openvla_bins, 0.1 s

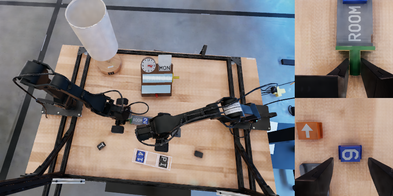R 78 182 848, 10 34 93, -11 94 -33, 44. L -110 112 904, 41 34 85, -11 94 -33, 14. Camera 905, 0 -34 -94

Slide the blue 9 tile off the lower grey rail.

127 128 128 127 126 129 145 128 128 128 128 128 128 0
